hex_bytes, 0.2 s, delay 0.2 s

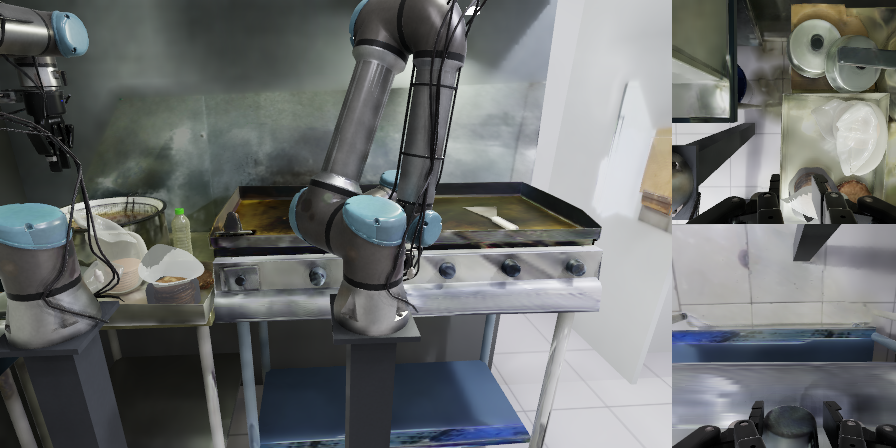R 141 534 989, -1 97 22, -100 0 -6, 51. L -648 196 920, 0 100 0, -6 0 100, 29. Camera 465, 0 35 94, 100 0 0

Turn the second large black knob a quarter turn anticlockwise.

7E17DE7678008008006A0800800800800800800A84
